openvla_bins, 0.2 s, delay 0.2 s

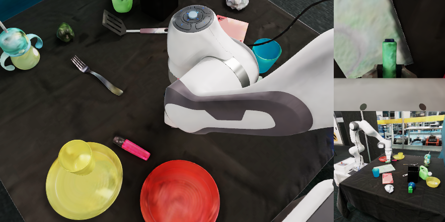R 53 -30 710, 4 44 90, -42 82 -38, 22. Camera 696, -1 -45 -89

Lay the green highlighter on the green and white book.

142 122 134 128 128 128 0
